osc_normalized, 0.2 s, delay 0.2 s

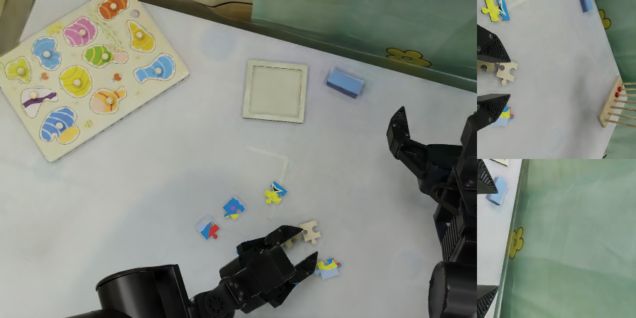R 477 -220 157, 80 12 -59, 16 -99 0, 103. L 235 -78 41, 55 -53 -65, -69 -72 0, 40. Camera 168 13 1033, 18 4 -98, 24 -97 0

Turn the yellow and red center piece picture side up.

[0.000, 0.000, 0.000, 0.000, 0.000, 0.000, -1.00, 0.009, 0.033, -0.008, 0.000, -0.004, 0.030, 0.22]
